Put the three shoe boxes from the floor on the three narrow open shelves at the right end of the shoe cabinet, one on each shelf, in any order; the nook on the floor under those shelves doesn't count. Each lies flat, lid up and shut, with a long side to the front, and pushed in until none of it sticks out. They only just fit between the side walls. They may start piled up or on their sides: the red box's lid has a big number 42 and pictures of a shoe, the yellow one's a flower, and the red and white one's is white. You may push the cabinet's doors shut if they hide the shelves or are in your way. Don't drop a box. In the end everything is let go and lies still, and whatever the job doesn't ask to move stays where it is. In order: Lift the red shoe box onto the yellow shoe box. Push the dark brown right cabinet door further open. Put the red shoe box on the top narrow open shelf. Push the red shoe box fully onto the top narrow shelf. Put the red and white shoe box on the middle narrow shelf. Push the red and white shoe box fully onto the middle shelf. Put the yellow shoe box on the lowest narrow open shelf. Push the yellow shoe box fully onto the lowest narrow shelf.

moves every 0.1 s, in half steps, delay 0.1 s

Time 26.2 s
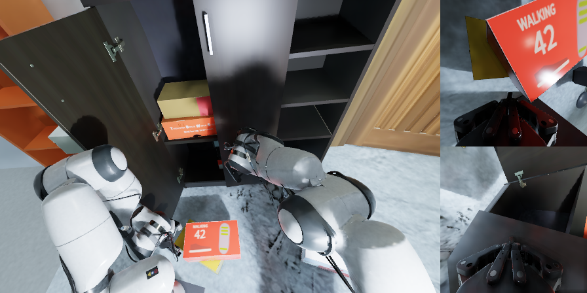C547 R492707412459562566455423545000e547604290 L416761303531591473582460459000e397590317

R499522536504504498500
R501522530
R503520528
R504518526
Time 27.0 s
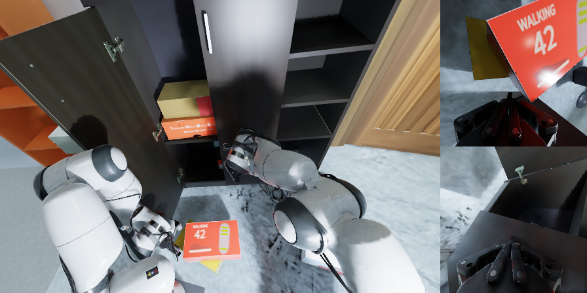C547 R492710415461563567456423546000e546609292 L416761303531591473582460459000e397590317

R499488514
R499484510
R499484506
R500490502
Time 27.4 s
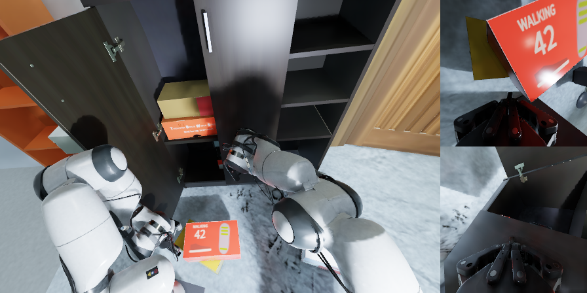C547 R492710417461562568455423545000e545611293 L416761303531591473582460459000e397590317

R500494498
R502498496
R502498496
R502498496
R502500496
R502500496
R502500496
R502500496
R502500496
R502500496
R502500496
R502498496
hold
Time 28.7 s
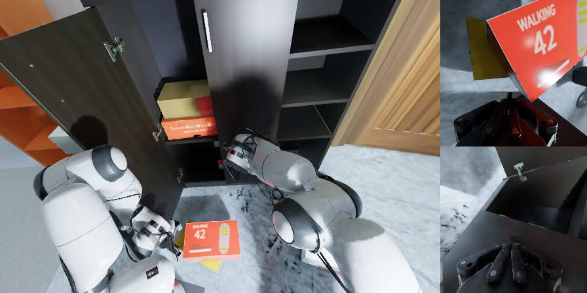C547 R492710418461562568455423545000e545611293 L416761303531591473582460459000e397590317

hold
hold
hold
hold
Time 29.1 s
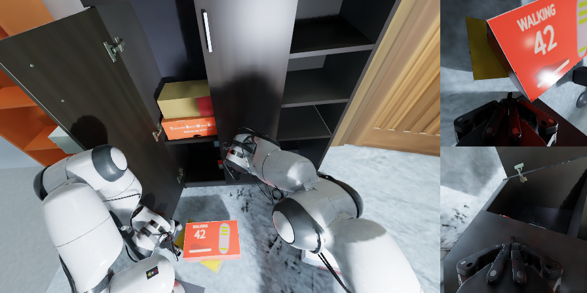C547 R492709417461562568455423545000e545610292 L416761303531591473582460459000e397590317

hold
hold
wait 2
R499500492
R502500482
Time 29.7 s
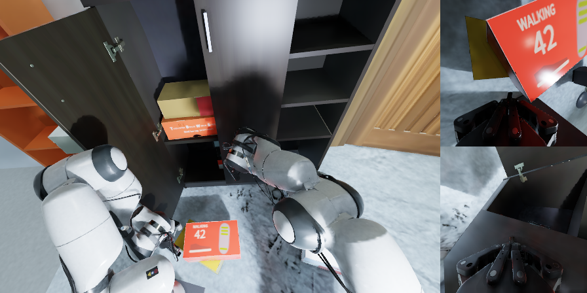C547 R493709417461562568455423545000e545610292 L416761303531591473582460459000e397590317

R514500455500498500500
R522496428502494500500
R518492436502494498500
R532480437506480497500
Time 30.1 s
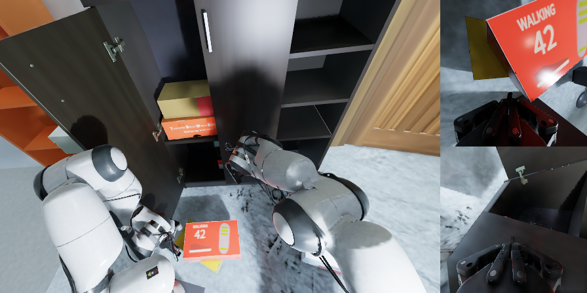C547 R494711413459561568456422544000e546605290 L416761303531591473582460459000e397590317

R543474442510468497500
R552472451514456499514
R560472454516452499500
R558472459516450501505e579444483
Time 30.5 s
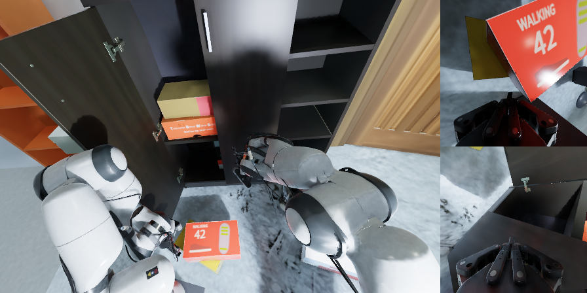C547 R501709406450559563448421533008e552595287 L416761303531591473582460459000e397590317

R555470461514450501493
R547472464514450501500
R545472466514450501500
R547474470514452499505
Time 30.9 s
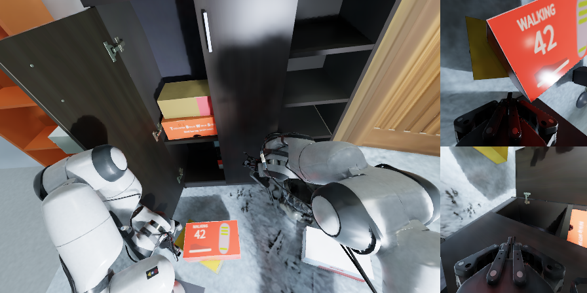C547 R511705400432554550442419508007e564589286 L416761303531591473582460459000e397590317

R550476473516452499505
R548482472518454496507
R545486470522456496500
R541496464529456491506
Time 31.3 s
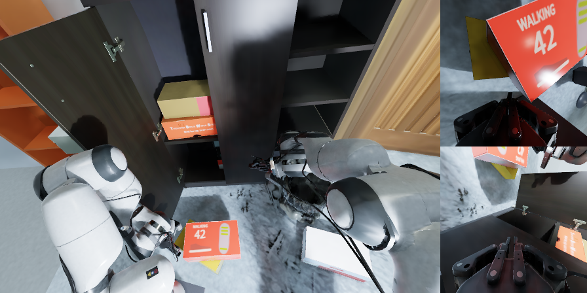C547 R518703395422552536442419491013e570587285 L416761303531591473582460459000e397590317

R538506458535458489500
R532516449539460486507
R527524443543464486500
R520532436545468484508
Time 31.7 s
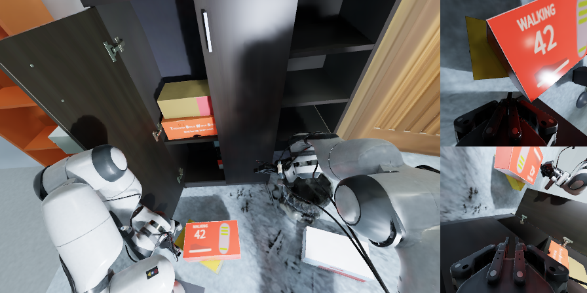C547 R524706387418550526443424467020e574587285 L416761303531591473582460459000e397590317

R518538432547472482500
R510522453537482487500
R504524457537488489505
R502526460541492488505
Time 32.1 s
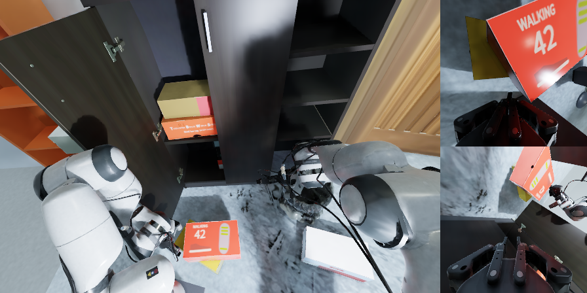C547 R526713376418552523445436446027e576586284 L416761303531591473582460459000e397590317

R503524468537494489500
R503534462539496486500
R502538460543496486500
R501534466539498486500
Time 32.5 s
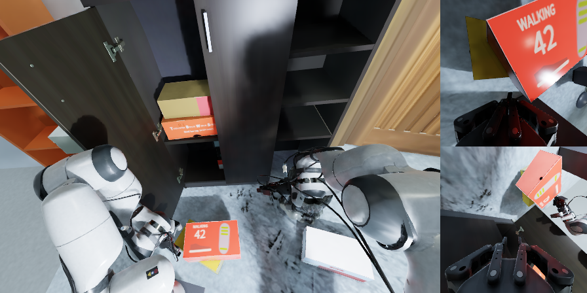C547 R525718367418551527446449433031e576585283 L416761303531591473582460459000e397590317

R502538460539498486508
R502542458543498484508
R503538468539498484508
R503544462539498484505
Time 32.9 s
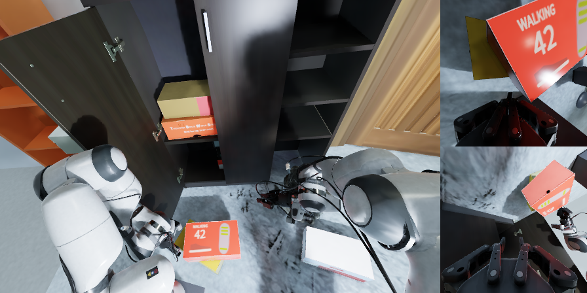C547 R525725358420550534446465424040e576585283 L416761303531591473582460459000e397590317

R500550460541496486505
R499544470537498489500
R499552466539498488505
R501558464541496486500
